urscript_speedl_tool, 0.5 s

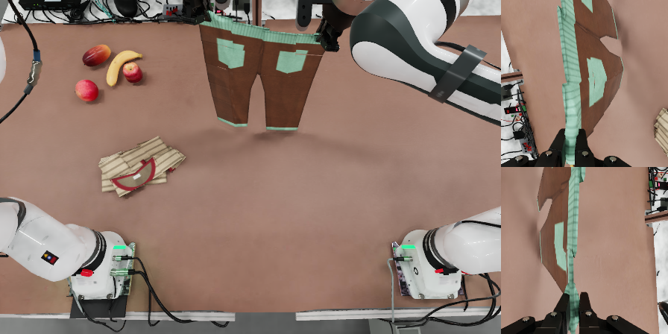R 151 528 519, -9 92 38, 6 -37 93, 12. L -105 481 538, 6 94 32, -24 33 -91, 12. Camera 1036, -2 93 36, 100 2 0

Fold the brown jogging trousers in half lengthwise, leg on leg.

speedl(in_tool([-0.021, 0.036, -0.005, -0.10, -0.13, 0.00]), a=5) # right
rq_move(255) # right
speedl(in_tool([0.001, -0.021, 0.024, 0.09, -0.01, -0.23]), a=5) # left
rq_move(254) # left
